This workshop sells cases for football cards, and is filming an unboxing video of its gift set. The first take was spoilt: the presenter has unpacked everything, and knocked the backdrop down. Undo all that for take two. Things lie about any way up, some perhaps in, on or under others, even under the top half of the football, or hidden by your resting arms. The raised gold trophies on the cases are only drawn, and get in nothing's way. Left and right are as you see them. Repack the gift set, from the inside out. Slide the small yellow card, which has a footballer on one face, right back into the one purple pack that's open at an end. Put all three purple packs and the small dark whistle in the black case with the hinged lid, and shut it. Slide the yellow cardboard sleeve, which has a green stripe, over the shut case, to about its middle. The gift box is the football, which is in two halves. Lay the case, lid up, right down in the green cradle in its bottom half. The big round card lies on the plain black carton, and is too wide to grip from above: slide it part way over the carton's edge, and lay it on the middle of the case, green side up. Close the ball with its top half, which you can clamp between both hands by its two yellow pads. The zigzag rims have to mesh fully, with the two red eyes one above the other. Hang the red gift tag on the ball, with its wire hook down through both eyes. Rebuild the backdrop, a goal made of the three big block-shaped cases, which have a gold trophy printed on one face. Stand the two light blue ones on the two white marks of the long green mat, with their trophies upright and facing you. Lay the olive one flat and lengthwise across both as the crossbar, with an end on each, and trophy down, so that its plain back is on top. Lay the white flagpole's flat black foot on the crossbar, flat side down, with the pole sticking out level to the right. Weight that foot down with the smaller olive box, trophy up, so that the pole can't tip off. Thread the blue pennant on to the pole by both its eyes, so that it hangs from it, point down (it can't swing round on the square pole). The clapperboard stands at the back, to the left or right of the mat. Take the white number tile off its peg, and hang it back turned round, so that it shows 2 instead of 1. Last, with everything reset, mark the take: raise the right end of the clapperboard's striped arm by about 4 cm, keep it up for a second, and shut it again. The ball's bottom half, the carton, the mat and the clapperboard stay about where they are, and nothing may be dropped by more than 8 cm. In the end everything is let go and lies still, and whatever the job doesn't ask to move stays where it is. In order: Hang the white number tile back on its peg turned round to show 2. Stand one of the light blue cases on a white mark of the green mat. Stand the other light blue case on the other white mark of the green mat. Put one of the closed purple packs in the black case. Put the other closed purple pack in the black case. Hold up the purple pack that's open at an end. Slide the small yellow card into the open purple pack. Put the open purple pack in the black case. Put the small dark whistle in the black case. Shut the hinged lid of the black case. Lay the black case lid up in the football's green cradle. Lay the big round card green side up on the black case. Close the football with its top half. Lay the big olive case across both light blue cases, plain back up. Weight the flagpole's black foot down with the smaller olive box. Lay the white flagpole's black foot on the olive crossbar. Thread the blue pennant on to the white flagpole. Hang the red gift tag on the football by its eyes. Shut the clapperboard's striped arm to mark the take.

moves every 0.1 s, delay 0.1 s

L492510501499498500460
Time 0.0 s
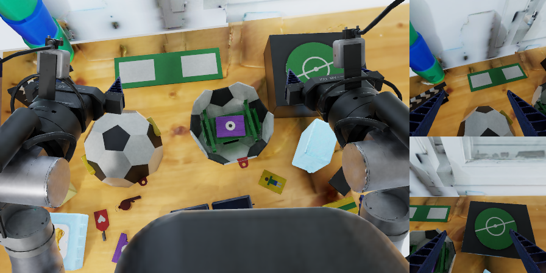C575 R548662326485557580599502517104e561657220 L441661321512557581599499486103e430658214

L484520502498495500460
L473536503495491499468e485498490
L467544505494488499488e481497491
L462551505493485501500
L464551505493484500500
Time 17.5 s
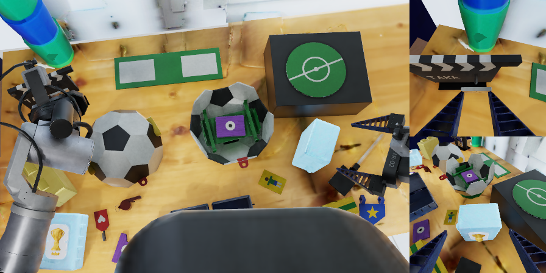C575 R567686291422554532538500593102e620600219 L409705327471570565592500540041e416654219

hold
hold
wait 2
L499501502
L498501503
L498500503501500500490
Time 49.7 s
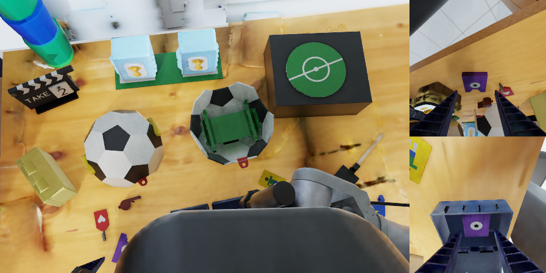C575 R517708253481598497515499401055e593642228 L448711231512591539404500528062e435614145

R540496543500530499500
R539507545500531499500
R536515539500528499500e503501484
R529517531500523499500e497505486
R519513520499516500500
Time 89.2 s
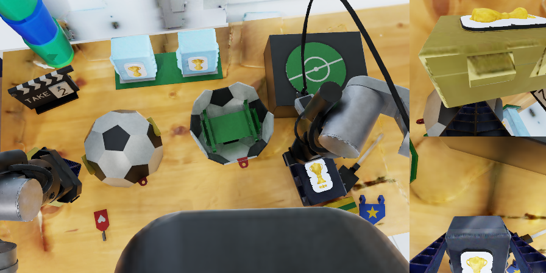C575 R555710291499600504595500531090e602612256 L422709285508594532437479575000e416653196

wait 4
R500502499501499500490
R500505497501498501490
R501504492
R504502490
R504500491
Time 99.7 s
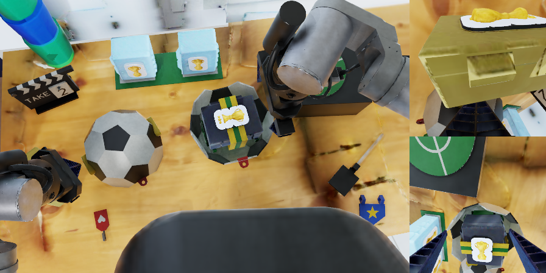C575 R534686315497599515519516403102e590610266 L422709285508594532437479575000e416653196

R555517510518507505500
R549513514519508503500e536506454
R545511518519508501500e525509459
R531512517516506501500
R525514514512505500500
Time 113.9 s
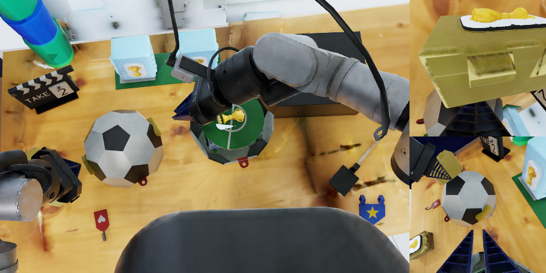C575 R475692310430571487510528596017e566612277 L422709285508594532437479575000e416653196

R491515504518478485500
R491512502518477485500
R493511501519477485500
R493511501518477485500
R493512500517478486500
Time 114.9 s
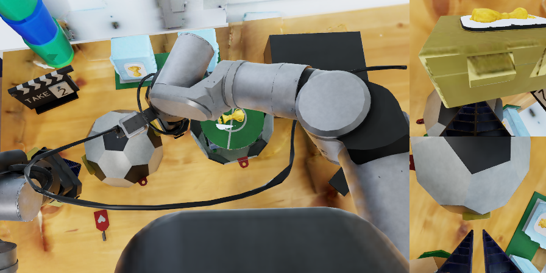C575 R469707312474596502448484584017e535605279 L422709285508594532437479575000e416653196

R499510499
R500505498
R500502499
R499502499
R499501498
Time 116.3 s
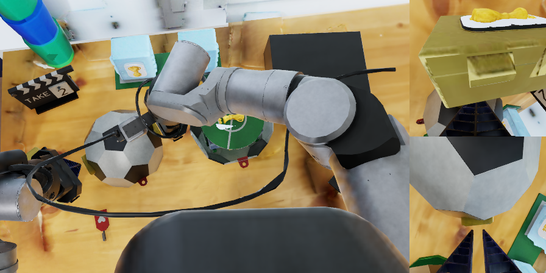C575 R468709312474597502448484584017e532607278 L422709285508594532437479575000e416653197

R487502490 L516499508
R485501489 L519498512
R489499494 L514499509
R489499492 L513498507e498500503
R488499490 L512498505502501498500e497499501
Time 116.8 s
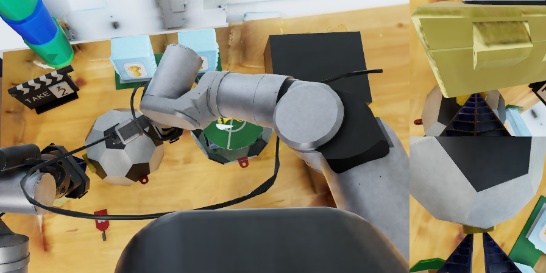C575 R467710311476597503448485584017e530607277 L425710287505595531436479574000e417654199

R487499490 L512497505502501498500
R487486490498498502500 L512485505504502495500
R488473490498498502500 L512472505505504492500
R488465491498499503500 L512464507506504491500
R490466490498499504500 L513464507506504491500
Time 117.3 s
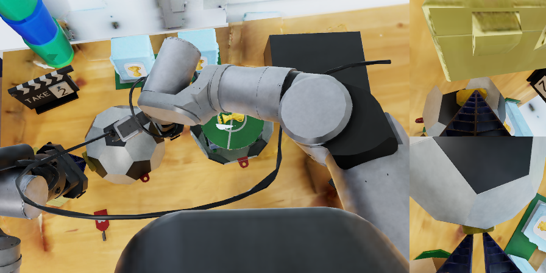C575 R468703311478597503448485584017e533602279 L427703287512593534436481575000e415653199

R497466491498500504500 L519465509507505491500
R501466491498501503500 L524465510507505492500
R509466491498502503500 L531464511507507492500e489496509
R514466491498502503500 L535464512507508491500e487495512
R517467491499502503500 L537465512506509491500
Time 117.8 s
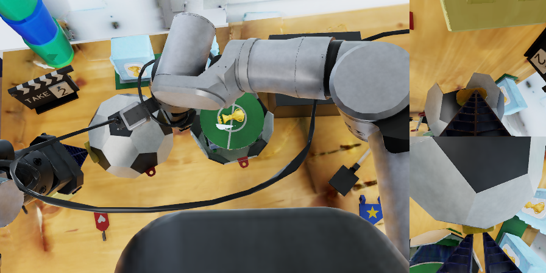C575 R478688312478597504452486587017e544590282 L435688290526588540440482578000e411652201

R516467491499502503500 L537466511506509491500
R516472491499502503500 L538469511506509492500
R517476492499503504500e531487497 L538474510505508493500e493497517
R508485492498501504500e521493498 L531482507503506494500e490495512
R509490492498501504500 L532487507503506496500
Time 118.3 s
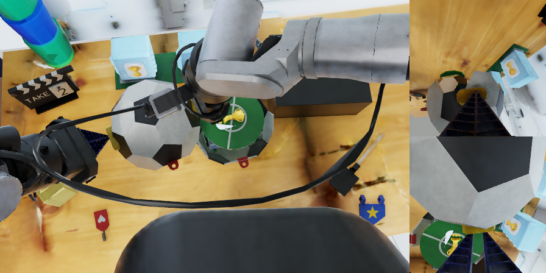C575 R492676313478597506459485590017e560580282 L448677294538583541446484583000e409651209

R517491493499502503500 L539488509502507497500
R512493493499502503500 L534488508502506497500
R512494494499501503500 L533491507502506497500e499498517
R518495494499502503500 L538493508502506496500e501498519
R513496494499502503500 L534492507502506497500
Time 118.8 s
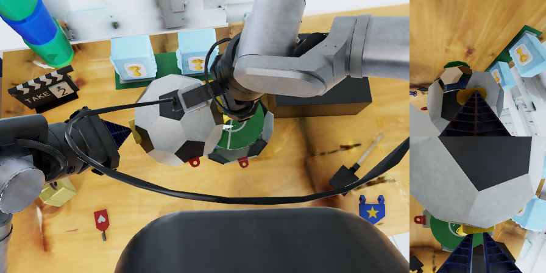C575 R507674313479597507465485593017e572577279 L462675297543582539452484586000e409651217

R513497494499502503500 L533493507502506497500
R519496496499502504500 L539493509502506497500
R515497496500502503500 L534492507502506496500
R511497495500502503500 L531492506502505497500e504498518
R510497496499501503500 L530493506501505497500e504497518
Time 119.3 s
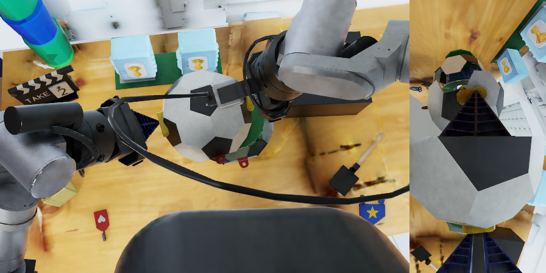C575 R520673313479597509471485595017e582575274 L474674301546581536458484589000e412651225

R510497497499501503500 L530493506501505497500
R505497496499501503500 L526493505501504497500
R497498495 L518494502502503497500
R495499495500499503500 L516495502502503497500
R496500496500499503500 L517496502501503498500e501498507
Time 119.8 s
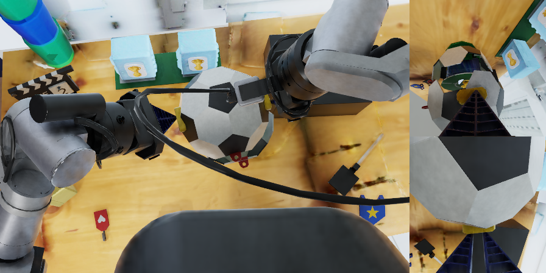C575 R527673313479597510474485596017e588574271 L481674303548580535462484591000e414650230

R498500496 L518495502501503498500e501497509
R496500497499499503500 L515495502502503497500
R495500496 L514495502501502497500
R494500497500500503500 L514496502501502497500
R495500497 L515496501501502498500
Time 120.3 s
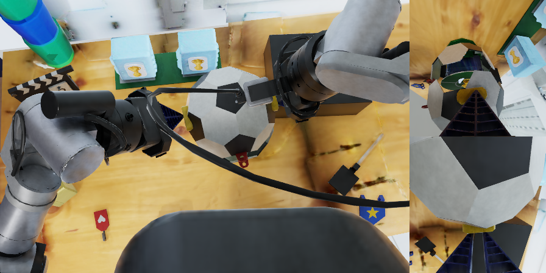C575 R532674313479597510476485596017e590575270 L485674304549580533464484592000e415650232

R494500496 L514496501501502498500
R492499496 L512494501501502497500
R490498496 L510494500501502497500
R489498497 L509493500501502498500
R489498497 L509493500501501498500
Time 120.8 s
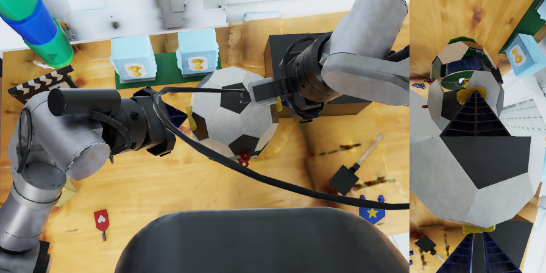C575 R533674313479597510476485596017e591575269 L486675304549580533464484592000e416650233

R489498497 L509494500501501497500
R488498497 L509494499502502497500
R488498497 L509494499502502497500
R489498497 L509493499
R489498497 L509493500
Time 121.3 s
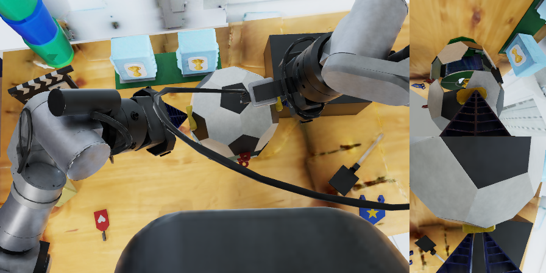C575 R533674313479597510476485596017e591575269 L486675304550580533464484592000e416650233

R488498497 L509493500
R488498497 L509493500
R489498497 L509493500
R489503497499498503500 L509497499500500498500
R489507498498498504500 L510500499500500499500
R489510498498498504500 L510503498500500500500
R488510498498497504500 L510503498
R488511497499497504500 L510504499500500499500
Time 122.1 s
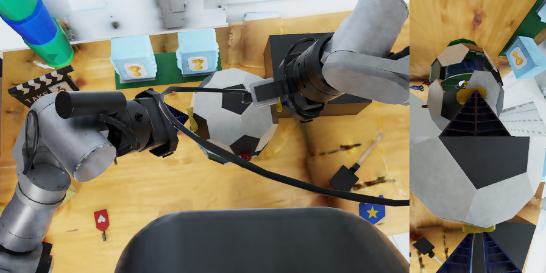C575 R533678314477597508475486596017e591577269 L486678304547582533463484592000e417651232

R487511497499498503500 L510506499
R487511496499498503500 L510507499
R487511497500498503500e498512503 L510507499501502497500
R488511496 L510507500501502497500
R486510496499499503500 L509507499
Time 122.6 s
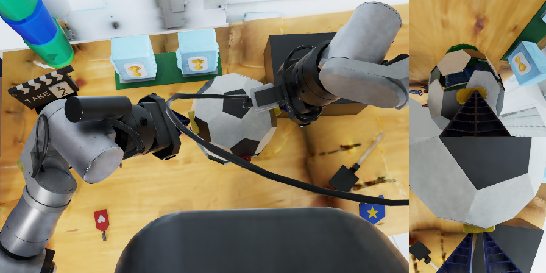C575 R534684313476597508475486596017e591581270 L487684304547582533463484592000e417652230

R486505497499499503500 L509502499
R486505497 L510501500
R486506497500498502500 L510502501
R486506496500498503500 L510502499
R486502497500498503500 L510498499
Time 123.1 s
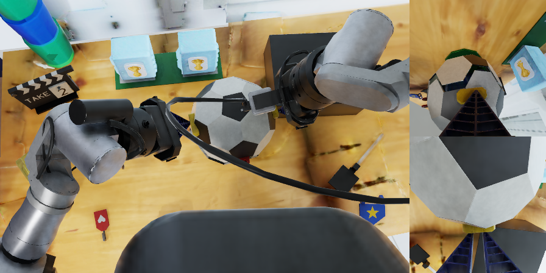C575 R533688313477597508475486596017e590584271 L486688304546582533463484591000e417652229

R487502497500499503500 L510498500501501497500
R487504497500498503500 L510500500501501497500
R486506496499498503500 L510501499
R486505496499498503500 L510500500
R487502496499499503500 L511498500
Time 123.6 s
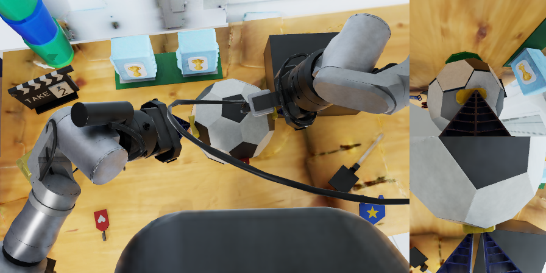C575 R533690314476597508475486596017e590585271 L487690304546582533462484591000e418653228

R487500496 L510496499
R487500496 L509495499
R487500495500498502500e499506501 L509495499
R487499495500498502500 L509495499
R487499495499498503500 L509495499
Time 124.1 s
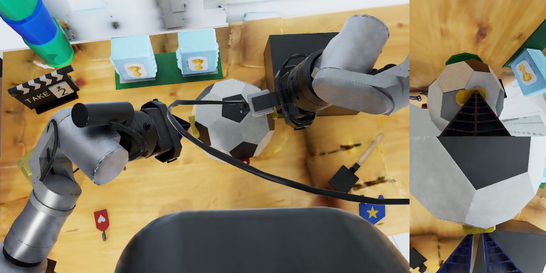C575 R533691314477597508475486596017e590586271 L487690304547582533462484591000e418653227

R487499495499498503500 L509495499
R487499495499499503500 L509495499
R487498495499499503500 L509495499
R487498495499499503500 L509495499
R487499495499499503500 L509495499
R487499495499499503500 L509495499
R494500497499499501500 L501497500500501499500
R502501499499500500500 L494499500
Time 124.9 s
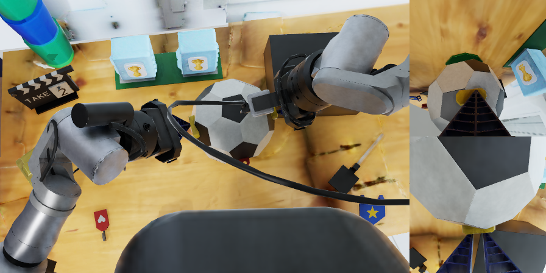C575 R533691314476597508475486596017e591586271 L487690304547582533463485592000e417652227

R507499501 L488497499501500500500
R512496502 L483497498
R511486503 L488487498
R507478502 L493478499
R501479502 L497477501
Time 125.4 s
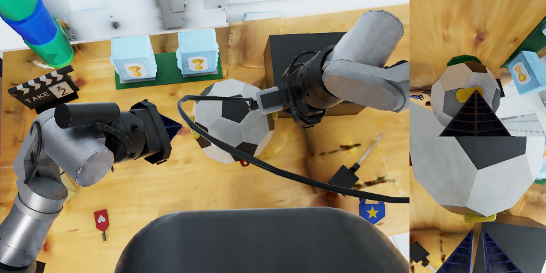C575 R537686314476597507475487596017e593585270 L482685303547582533463485592000e414651226

R500485501 L497484501
R500493500 L498492500
R500496501 L499497501
Le504502500
hold
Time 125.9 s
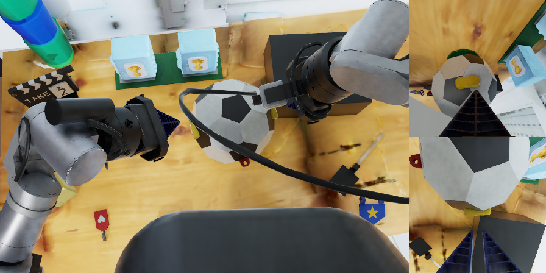C575 R538683314476597507475487596017e594582268 L481681303547581533463484592000e413651228

hold
hold
hold
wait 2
R510505494500504503540 L490502498497505505540
R521510487500508506540 L480504497494510511540
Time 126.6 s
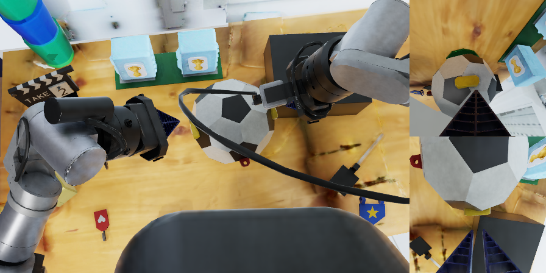C575 R538682315474596508476485596030e597582265 L480682302546583530466485593010e412648231

R537520475498514510540 L466505499492515516540
R544525467497519513522 L458507498490519519540
R547531461497524515510 L450509499491523519540e476461537
R542533458498525516500 L448509498491525516527e476459531
R541535455497527514500 L441511498491526513510
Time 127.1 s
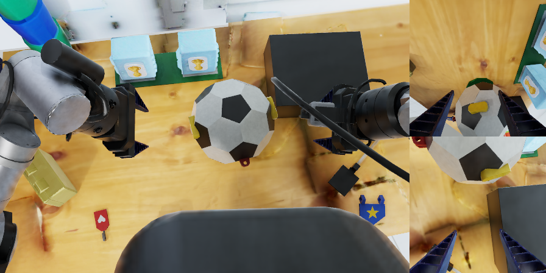C575 R558693300455587520514485598071e612584247 L458686300524597503507495600083e405636246

R542535455497529513500 L441511498491528510500
R536532459497525510500 L438512496491527507500
R526521474498517505500 L464506497494515503500e489477509
R521517479498514504500 L462506496494515503500e489476508
R517512486499512504500 L474504498497513502500
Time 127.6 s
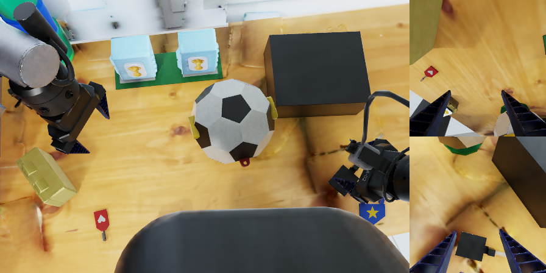C575 R572705286452580535550493586071e619589229 L434691298511598483549510587084e398623252

R522518478497514504500 L461504492495512500500
R521517479498514505500 L450503485494521497500
R518516479498512503500 L440501478493518494500e481479492
R513511486498509502500 L449499474494514490500e480479490
R505505494499504501500 L456500476495510491500
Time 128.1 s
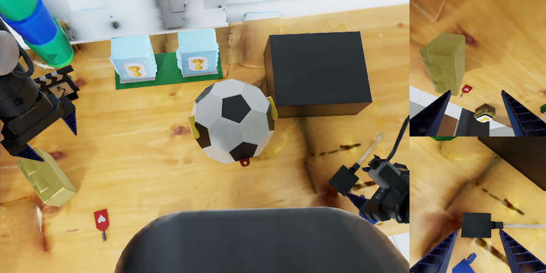C575 R581712277455579542567499574071e621595218 L411692290513595470574511567084e393616251

R502503496 L467503477496507490500
L482507483497504491500
R500501498 L491510489498501493500
R500501499 L500506496499500496500e500497501
R500501499 L500502499e498495501
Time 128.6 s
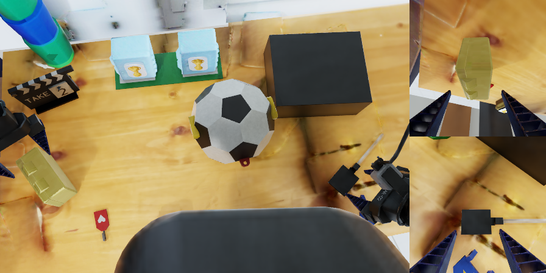C575 R582713276455579542568500574071e621596216 L402695282524590464580503560084e390614248

L498499501
hold
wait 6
L502508497
L504516494
L505521490
